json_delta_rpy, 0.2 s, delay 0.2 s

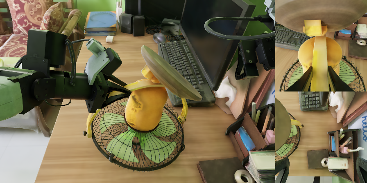R 277 -271 305, 45 2 -89, 1 -100 -2, 98. L 318 18 235, 33 -85 -40, -94 -34 -5, 21. Camera -53 -11 560, 74 -1 -67, -2 -100 -1

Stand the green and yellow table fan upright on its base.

{"left": {"position": {"x": 4.7, "y": -10.2, "z": 8.2}, "rotation": {"roll": 6.3, "pitch": 2.7, "yaw": 0.3}, "grip": 0.00}}
